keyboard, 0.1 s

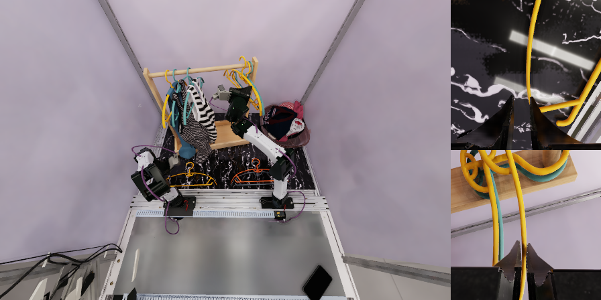R 116 447 631, 29 -19 94, 12 -96 -24, 5. L -378 890 365, 42 89 15, 36 -1 -93, 16. Camera 952, -1 86 52, 100 1 0

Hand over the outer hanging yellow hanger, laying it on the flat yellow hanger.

R> d2 r1 s7 x5 L> d4 r3 w3 z28
